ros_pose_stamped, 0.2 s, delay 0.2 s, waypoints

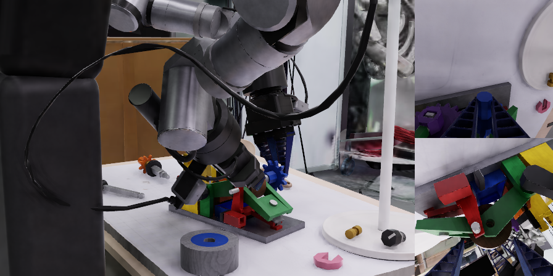R 281 -42 100, 60 49 -64, -26 87 42, 64. L 397 7 83, 8 -32 -94, 28 -90 33, 18. Camera -261 -909 385, 47 86 -21, 88 -48 0
right_pose: {position: {x: 0.2813, y: -0.0416, z: 0.0998}, orientation: {x: -0.049, y: 0.904, z: 0.250, w: 0.345}}
right_gripper: {position: 0.0642}
left_pose: {position: {x: 0.3969, y: 0.0066, z: 0.0829}, orientation: {x: 0.975, y: 0.146, z: 0.017, w: 0.166}}
left_gripper: {position: 0.0178}

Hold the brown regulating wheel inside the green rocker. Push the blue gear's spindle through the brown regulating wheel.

right_pose: {position: {x: 0.2642, y: -0.0576, z: 0.1169}, orientation: {x: 0.074, y: 0.906, z: 0.300, w: 0.288}}
right_gripper: {position: 0.0638}
left_pose: {position: {x: 0.3967, y: 0.0066, z: 0.0829}, orientation: {x: 0.975, y: 0.144, z: 0.024, w: 0.166}}
left_gripper: {position: 0.0000}
